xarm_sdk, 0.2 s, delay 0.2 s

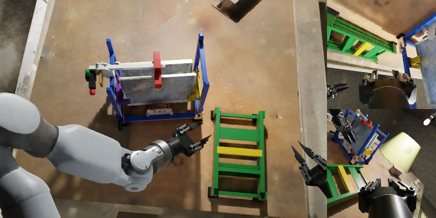R 387 -330 221, 83 48 -28, 54 -57 62, 21. L 424 -54 179, 55 -67 -50, 77 63 0, 45. Camera 156 56 1149, 32 3 -95, 8 -100 0
right.set_servo_cartesian([386.7, -330.0, 221.5, 114.5, -47.2, 101.7])
right.set_gripper_position(177)
left.set_servo_cartesian([423.5, -53.9, 179.2, -179.9, 60.0, 129.4])
left.set_gripper_position(378)

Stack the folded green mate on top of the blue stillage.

right.set_servo_cartesian([386.7, -330.1, 221.4, 114.4, -47.3, 101.9])
right.set_gripper_position(175)
left.set_servo_cartesian([406.2, -118.3, 111.3, -180.7, 59.5, 103.2])
left.set_gripper_position(388)
